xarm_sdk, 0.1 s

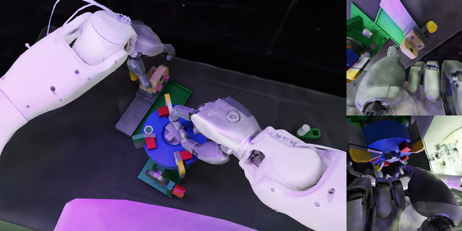R 383 46 251, -1 67 -74, -88 -35 -31, 0, tips -35 -93 188, -35 -95 192, -21 -75 99, -2 -79 92, 15 -87 82. L 575 151 144, -1 0 -100, 96 -28 -1, 83, tips -60 52 200, -61 150 199, -20 75 102, 0 77 96, 19 83 84. Camera 187 3 796, 38 9 -92, 24 -97 0
right.set_servo_cartesian([382.6, 46.0, 251.2, -157.7, 36.6, -54.4])
right.set_gripper_position(0)
right.move_thumb(-35.3, -93.0, 187.8)
right.move_index(-35.5, -95.5, 191.8)
right.move_middle(-21.0, -75.3, 98.9)
right.move_ring(-2.2, -78.8, 92.5)
right.move_little(14.8, -87.0, 81.6)
left.set_servo_cartesian([575.1, 150.8, 144.3, -179.2, 0.2, 73.9])
left.set_gripper_position(738)
left.move_thumb(-59.9, 51.7, 199.8)
left.move_index(-60.6, 149.7, 199.4)
left.move_middle(-19.7, 74.7, 102.0)
left.move_ring(0.4, 76.5, 95.6)
left.move_little(18.7, 83.1, 84.4)

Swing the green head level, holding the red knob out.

right.set_servo_cartesian([382.7, 45.9, 251.4, -157.7, 36.7, -54.4])
right.move_thumb(-35.5, -92.6, 188.1)
right.move_index(-35.4, -95.1, 191.5)
right.move_little(14.7, -87.1, 81.6)
left.set_servo_cartesian([574.3, 151.3, 143.2, -179.1, 0.2, 73.9])
left.set_gripper_position(761)
left.move_thumb(-59.8, 51.9, 199.8)
left.move_index(-60.5, 149.4, 199.5)
left.move_middle(-19.8, 74.8, 101.9)
left.move_ring(0.3, 76.7, 95.5)
